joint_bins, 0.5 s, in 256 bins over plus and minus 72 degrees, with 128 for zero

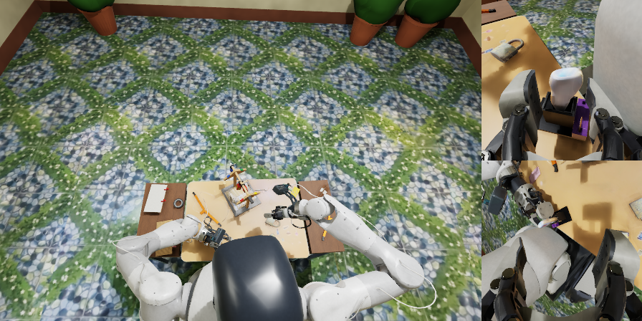R joints 8 -16 -13 -123 38 17 52, 331 -121 256, 8 67 -74, 36 -71 -60, 74. L joints 53 -50 1 -78 91 -39 57, 205 42 80, -39 -91 -12, -92 39 -2, 46. Camera 40 28 1324, 46 -1 -89, 3 -100 2

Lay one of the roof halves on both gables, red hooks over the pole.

98 124 119 131 135 73 73 227 127 146 127 125 121 125 131 207
